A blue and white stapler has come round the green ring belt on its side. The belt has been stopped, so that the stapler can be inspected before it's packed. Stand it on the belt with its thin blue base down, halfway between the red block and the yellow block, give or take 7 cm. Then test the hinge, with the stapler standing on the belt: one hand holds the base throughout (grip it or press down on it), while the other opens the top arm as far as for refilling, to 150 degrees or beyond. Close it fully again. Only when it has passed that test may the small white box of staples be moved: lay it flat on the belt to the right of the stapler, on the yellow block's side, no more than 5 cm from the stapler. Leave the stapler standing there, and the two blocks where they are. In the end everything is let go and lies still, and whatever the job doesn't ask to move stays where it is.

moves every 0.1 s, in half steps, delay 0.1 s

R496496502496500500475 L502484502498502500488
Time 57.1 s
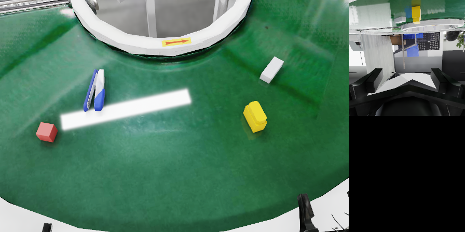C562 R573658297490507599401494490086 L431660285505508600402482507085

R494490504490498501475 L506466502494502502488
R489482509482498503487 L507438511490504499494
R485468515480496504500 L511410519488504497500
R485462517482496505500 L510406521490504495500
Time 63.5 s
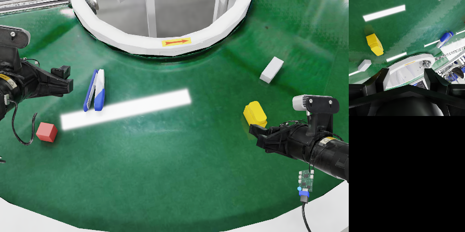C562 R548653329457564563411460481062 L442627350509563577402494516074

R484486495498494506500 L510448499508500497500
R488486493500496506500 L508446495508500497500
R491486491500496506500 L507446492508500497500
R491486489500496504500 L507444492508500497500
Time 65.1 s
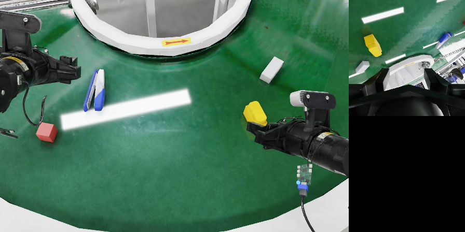C562 R547653330456565562411458480062 L443631357508567574401494516074

R491486487 L504436476512500495500
R491486487 L504436476512502495500
R491486487 L504434476514502495500
R491486487 L504436476514502497500
R493486489 L504436476512500497500
R496486494 L504436476514500497500
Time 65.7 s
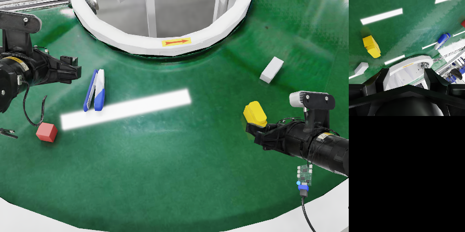C562 R546653329454565561412457480062 L443631357508567574401495516074

R498488496 L504436476514500497500
R500492498 L504436476514500497500
R500492498 L504436476514500497500
R498494498 L504436476514502495500
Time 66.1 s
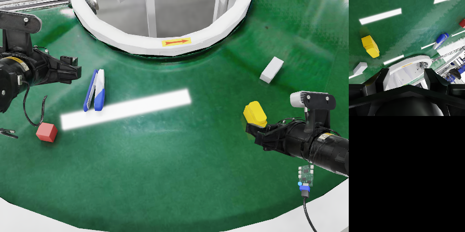C562 R546652329454565561412457479062 L443631357508567574401494516074

R498494498 L504436476514502495500
R498494498 L504436476514502497500
R498494498 L502436476514500497500
R498494498 L502436476514500497500
R498494498 L502436476514500497500
R498494498 L502436476514502497500
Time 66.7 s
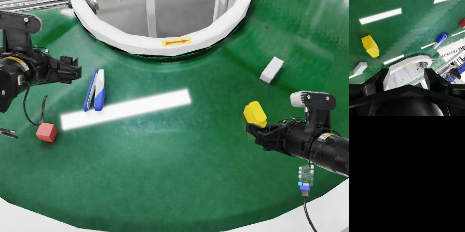C562 R546652329454564561412457479062 L443631357508567574401495516074

R498496498 L502436476514502497500
L502436476514500497500
R500500500 L500500500500500500500
hold
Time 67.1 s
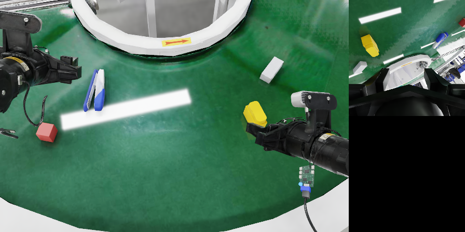C562 R546652329453564561412457479062 L443631357508567574401495516074

L500488496
L499458486510500499500
L499436482514500497500
L499440484514500497500
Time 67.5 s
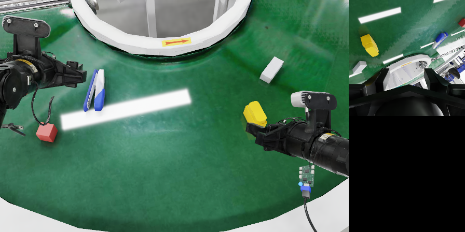C562 R546651329453564561413457478062 L444638359508571570401495516074

L500422478518500497500
L500398470522500496500
L499380464526500496500
L499372460528500496500
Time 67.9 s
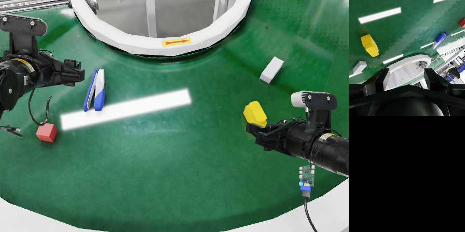C562 R546651329453564561413456479062 L443634358508569572401495516074

L501396466522500496500
L502422470516500497500
L502442476512500497500
L502450478510500497500
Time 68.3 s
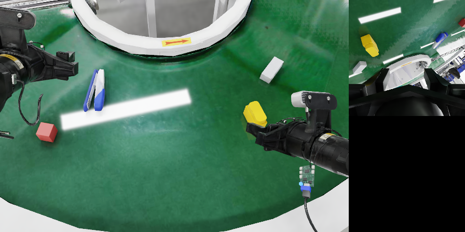C562 R546651329453564561413456479062 L443626356508564577401494515074

L504450478510500497500
L504450478510502497500
L504450478510502497500
L502450478510500497500
L502450478510500497500
L504450478510500497500
L504450478510502497500
L504450478510500497500
L502450478510500497500
L504450478510500497500
L504450478510502497500
L502450478510502497500
L502450478510500497500
L504450478510500497500
L502450478510500497500
L502450478510502497500
L502450478510502497500
L502450478510500497500
L504450478510500497500
L502450478510500497500
L502450478510500499500
L502450478510500499500
L502450478510500497500
L504450478510502497500
L504450478510502497500
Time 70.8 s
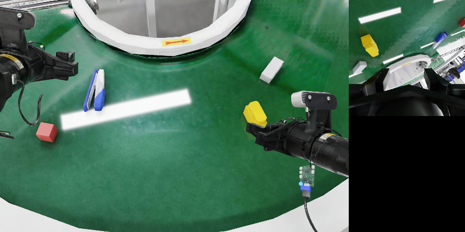C562 R546651329453564561413456479062 L443626356508564577401494515074

L504450478510500497500
L504450478510500497500
L504450478510500497500
L504450478510502497500
L504450478510502497500
L504450478510502497500
L504450478510500497500
L504450478510500497500
L504450478510500497500
L504450478510502497500
L504450478510502497500
L504450478510500497500
L504450478510500497500
L504450478510500497500
L504450478510502497500
L504450478510502497500
L504450478510502497500
L504450478510500497500
L504450478510500497500
L504450478510500497500
L504450478510502497500
L504450478510502497500
L504450478510500497500
L504450478510500497500
L504450478510500497500
L504450478510502497500
L504450478510502497500
L504450478510502497500
L500500500500500500500
hold
L500494498
L501478492
L499464488508500499500
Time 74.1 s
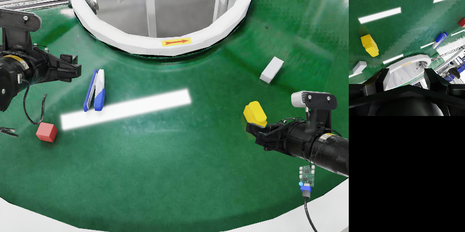C562 R546651329453564561413456479062 L443630358508567574401494516074

L500440476514500497500
L503418466518500495500
L502420468516500495500
L502430472514502497500
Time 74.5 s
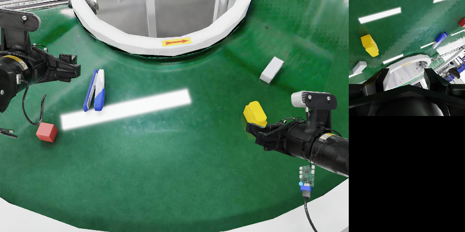C562 R546651329453564561413456479062 L443629357508566575401494515074

L502444476512500497500
L502448478510500497500
L504448478510500497500
L504450478510502497500
L504450478510500497500
L504450478510500497500
L504450478510502497500
L504450478510502497500
L504450478510502497500
L502450478510500497500
L502450478510500497500
L504450478510500497500
L504450478510502497500
L504450478510502497500
L502450478510500497500
L502450478510500497500
L504450478510500497500
L504450478510502497500
L502450478510502497500
L504450478510502497500
L504450478510500497500
L502450478510500497500
L502450478510500497500
L502450478510500499500
L502450478510502497500
L502450478510502497500
L502450478510500497500
L502450478510500497500
L502450478510500497500
L502450478510500499500
L502450478510500499500
L502450478510500497500
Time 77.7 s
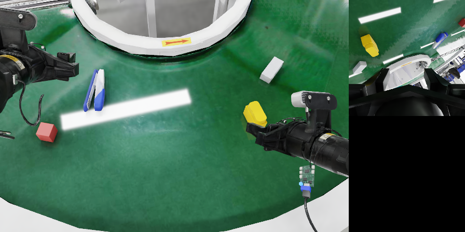C562 R546651329453564561413456479062 L443627356508564576401494515074

L504450478510502497500
L504450478510502497500
L504450478510502497500
L504450478510500497500
L504450478510500497500
L504450478510500497500
L504450478510502497500
L504450478510502497500
L504450478510500497500
L504450478510500497500
L504450478510500497500
L504450478510502497500
L504450478510502497500
L504450478510502497500
L504450478510500497500
L502450478510500497500
L504450478510500497500
L504450478510502497500
L504450478510502497500
L504450478510500497500
L502450478510500497500
L504450478510500497500
L504450478510502497500
L500500500500500500500
hold
L500492496
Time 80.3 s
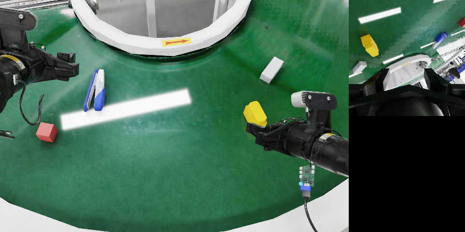C562 R546651329453564561413456479062 L443628357508565575401494515074

L501478492
L499464488508500499500
L499462488508500499500
L502438478514500497500
L503414466518502495500
L502418468518502495500
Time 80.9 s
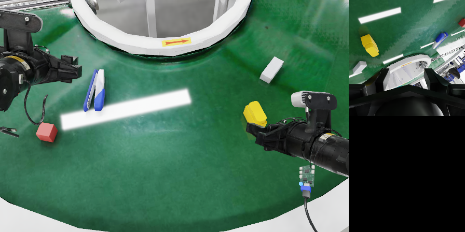C562 R546651329453564561413456479062 L443631358508567574401494515074

L502426472516502497500
L502440476512500497500
L502446480510500497500
L504446480510500497500
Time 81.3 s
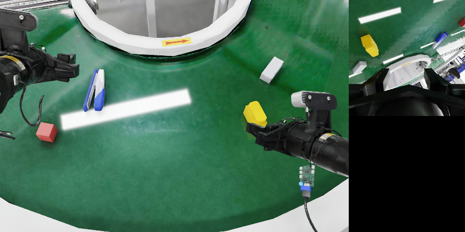C562 R546651329453564561413456479062 L443627356508565576401494515074

L504448480510502497500
L504450480510502497500
L502450480510502497500
L504450480510500497500
L504450480510500497500
L502450480510500497500
L502450480510502497500
L502450480510500497500
L502450480510500497500
L502450480510500497500
L502450480510500497500
L502450480510500497500
L502450480510502497500
L502450480510500497500
L502450480510500497500
L502450480510500497500
L502450480510500497500
L502450480510500497500
L502450480510500497500
L502450480510500497500
L502450480510500497500
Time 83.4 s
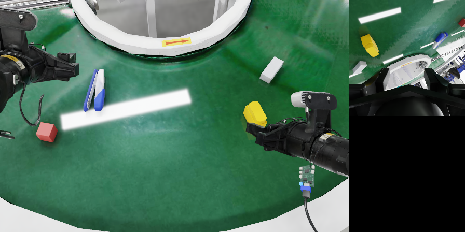C562 R546651329453564561413456479062 L443626356508564576401495515074

L501458482508500499500
L503472488506500498500
L502488494
L502498498
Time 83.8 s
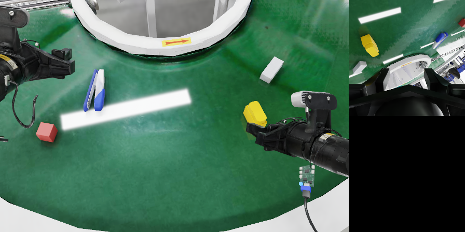C562 R546651329453564561413456479062 L443621354509561579401495515074

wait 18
L500502502
L502512504496502500500
L502516504
L502514502
L500514502
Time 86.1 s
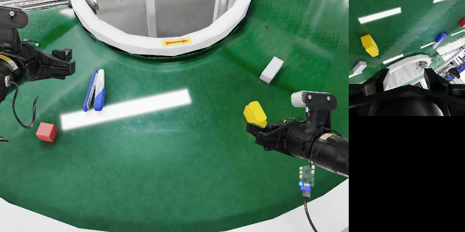C562 R546651329453564561413456479062 L443621354509561579401495515074

L500512504
L502508504
L500508504
L500508504
L500508504
L500508504
L500508504
L500508504
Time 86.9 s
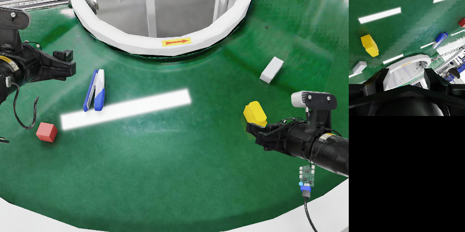C562 R546651329453564561413456479062 L444622354510561578401496516074

L500506504
L500504502
hold
hold
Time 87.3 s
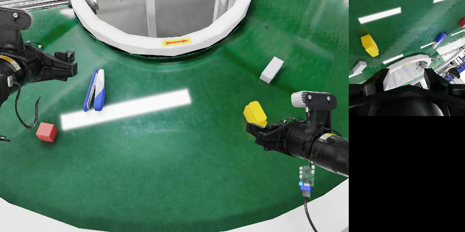C562 R546651329453564561413456479062 L444623354510562578401496516074

hold
hold
R498498500
hold
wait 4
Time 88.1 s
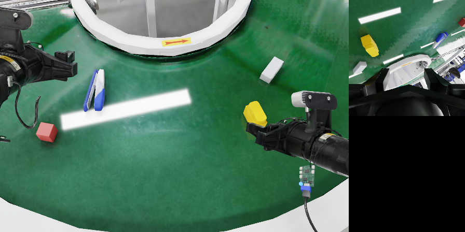C562 R546651329453564561413456479062 L444623354510562578401496516074

hold
R489502513498496504500 L503506514496498502500
R478504528491494507500 L506512527
R462512547487488513500 L507524545490498501500
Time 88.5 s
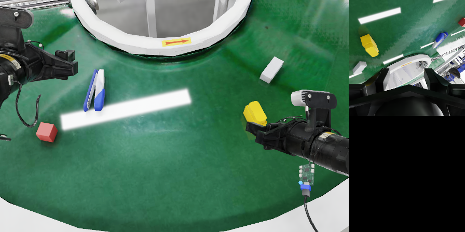C562 R546652330453564560413455479062 L444623356510562578401496516074

R451518558483484517500 L510532553488498501500
R450518556483484519500 L510534553486498499500
R456516545485486517500 L512540553486498499500
R461510533489488515500 L514544553486498499500
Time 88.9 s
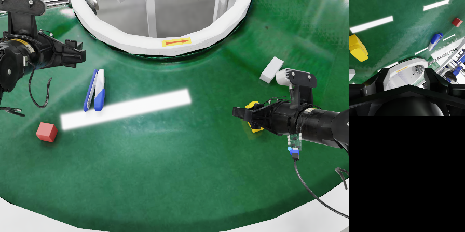C562 R540655340444565551418447478062 L445630365509567573401496516074

R468504520493490514500 L513536545488498499500
R477498506495492510500 L515540541488496499500
R484492495498492506500 L515542539486496499500
R489488489500494504500 L514534531488498499500
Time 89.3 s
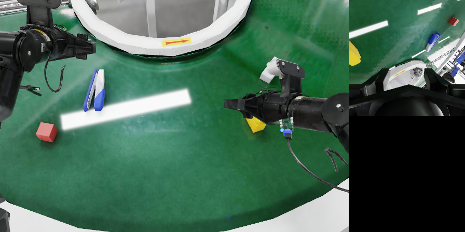C562 R536658345440565547421443479062 L447639375509573568401497515074

R489488487500494504500 L510532523490498501500
R489488487500494504500 L509524517492498501500
R491488487500494504500 L509514511494498500500
R491490487500494504500 L508506507
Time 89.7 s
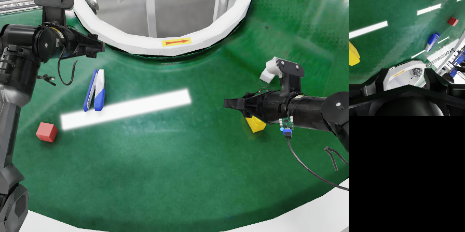C562 R536658345440565547421442479062 L449649382508577563401498515074

R491490487500496504500 L504500500496496500500
R491490487500496504500 L504488496
R491490489500496504500 L505484492
R491490489500496504500 L503482492
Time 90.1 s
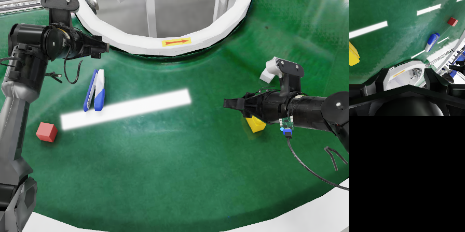C562 R536657345440565547421442478062 L450654384508579561401499514074

R491490487500496504500 L503484492500498502500
R491490489500496504500 L502484494
R491490489500496504500 L502484494498498500500
R491490489500496504500 L503480490
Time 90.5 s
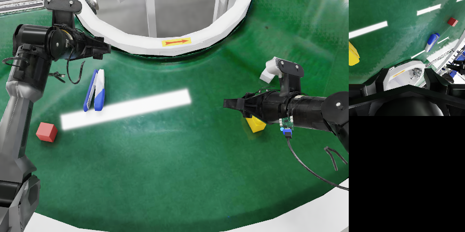C562 R536657345440565547421442478062 L450657386508580560401499514074

R491490489500496504500 L501474488
R491490489500496504500 L501470486
R493490489 L501466484
R495492492 L499466484
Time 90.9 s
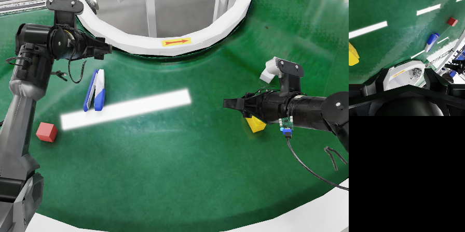C562 R536657345439565546421442478062 L450658386507580559401499514074

R496492494 L499466484
R498492494 L501466484
R498492496 L499466484
R498492496 L499466484
R498492496 L501466484
R498492496 L499466484
R498492496 L499466484
R498492496 L499466484
R498494496 L499466484
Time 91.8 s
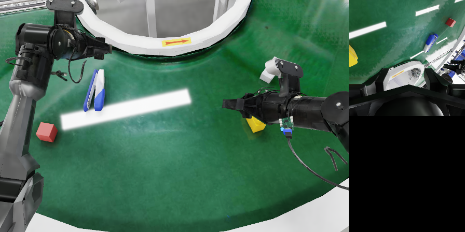C562 R535657344439564546422441478062 L450658386507580559401499514074

R500496496 L499466484
L501466486
L501472490
L502482494
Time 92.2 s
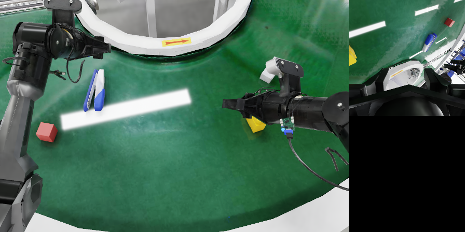C562 R535656344438564546422441477062 L450656385507581559401500513074

L500492496
L500494498
L500496498
L500496498
L500496498
L500496498
L500496498
L500496498
L500496498
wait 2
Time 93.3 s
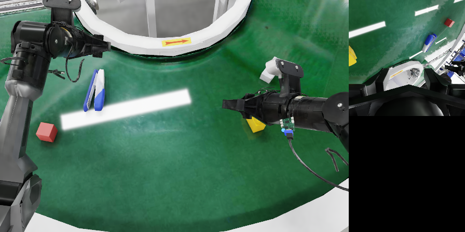C562 R535656344438564546422441477062 L450655385507580559401500513074

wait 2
L500512502
L502524504498500502500
L503552510496500502500
L505574516494500502500
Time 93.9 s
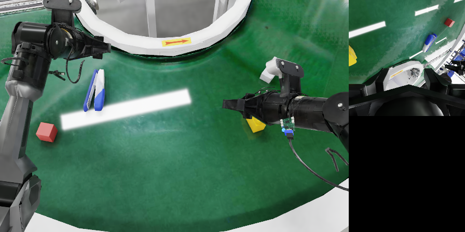C562 R535656344438564546422441477062 L450656384507581559401499513074

L503564514
L503574514494500502500
L503578512494500502500
L503572512
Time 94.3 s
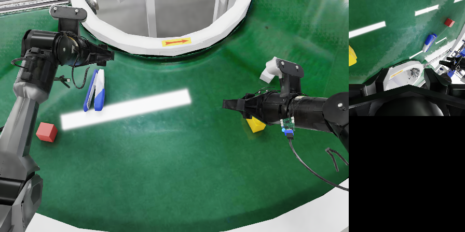C562 R535656344438564546422441477062 L451665385506583556401499513074

L501570508494500500500
L502562506
L502554506496500500500
L502548506496500500500
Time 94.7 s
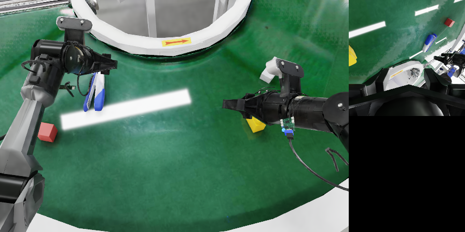C562 R535656344438564546422441477062 L451674385506584554401499513074

L502542504
L502536502
L502534502496500500500
L502532502
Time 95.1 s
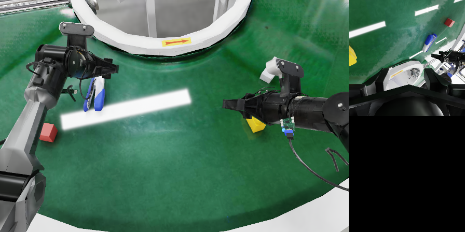C562 R535656344438564546422441477062 L451678386506585553401499513074

L502532502
L502532502
L502530502
L502524500
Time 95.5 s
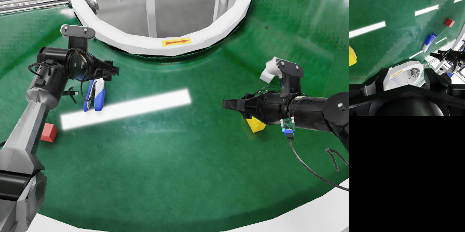C562 R535656344438564546422441477062 L451681386506585552401499513074

L502520500
L502516502
L502516502
L502514502
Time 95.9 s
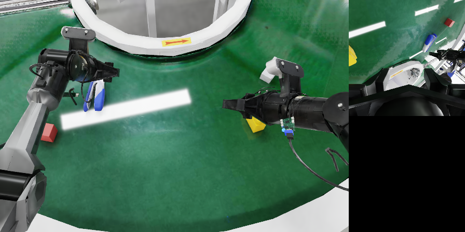C562 R535656344438564546422441477062 L451682385506585552401499513074

L502514502
L502514502
L502514502
L502514502
L502514502
L502514502
L502512502
L502508500
L500504500
hold
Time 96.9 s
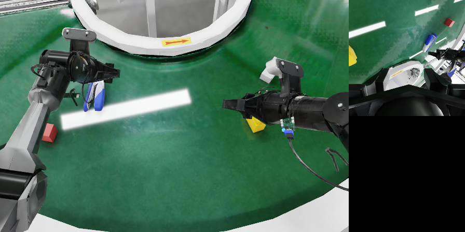C562 R535656344438564546422441477062 L451683386506585552401499513074

hold
L502510500
L502518502
L502532506
L501540510
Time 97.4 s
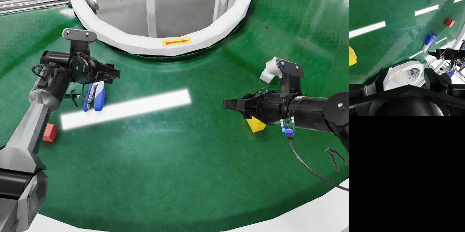C562 R535656344438564546422441477062 L451685386506585552401499513074

L503542512
L503540514
L503534514
L503524516
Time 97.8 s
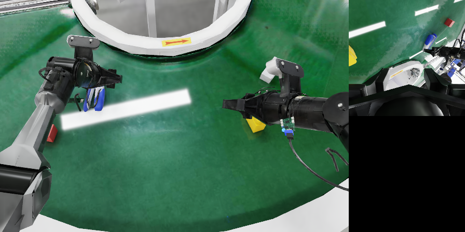C562 R535656344438564546422441477062 L451693387506586550401499513074

L503510514
L503504514
L503502514
L503502514
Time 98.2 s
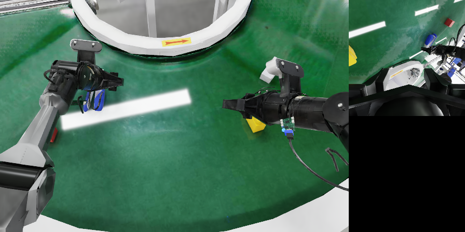C562 R535656344438564546422441477062 L451697389505586550401499513074

L503504512
L503502510
L501500510
L501494510
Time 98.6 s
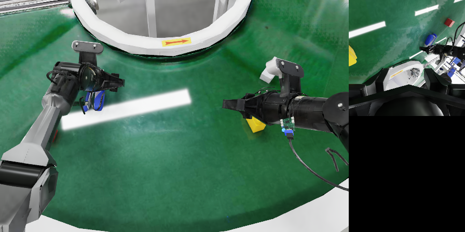C562 R535656344438564546422441477062 L451700390505586550401499513074

L501490508
L502490506
L502490504
L502490504
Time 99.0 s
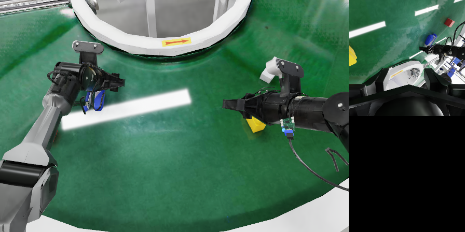C562 R535656344438564546422441477062 L451700390506586550401499513074

L502490504
L502490504
L502490504
L502490504
L502490504
L502490504
L502490504
L502490504
L502490504
L502490504
L502490502
L500490502
L500492502
L502490502
L502490502500500500495
L500490502500500500495
L500492500500500500490
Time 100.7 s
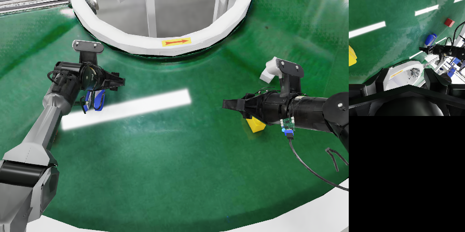C562 R535656344438564546422441477062 L451700391506586551401499513072

L500494498498500500490
L500496496498500500490
L500496496498500500490
L500496496498500500490
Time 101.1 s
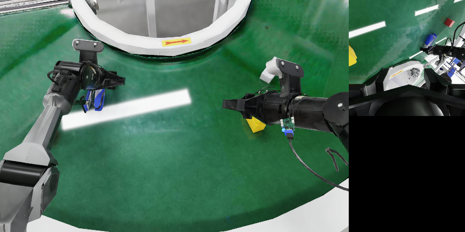C562 R535656344438564546422441477062 L452700391506586551401499513057

L500496496498500500490
L500496496498500500490
L500496496498500500490
L500496496498500500490
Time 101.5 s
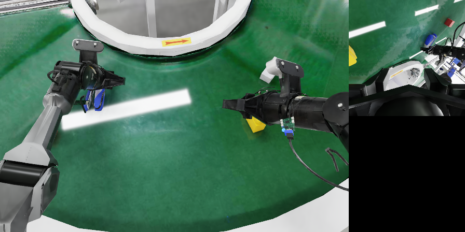C562 R535656344438564546422441477062 L452700391506586551401499513042

L500496496498500500490
L500496498500500500490
L500496498500500500490
L500496498500500500495
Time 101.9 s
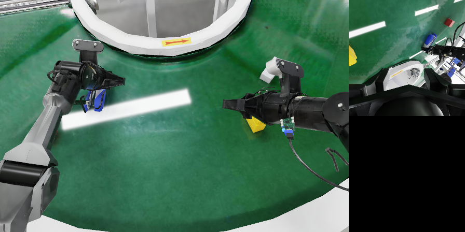C562 R535656344438564546422441477062 L452700391506586551401499513033

L500496498500500500490
L500496498500500500495
L500496498500500500495
L500496500500500500495
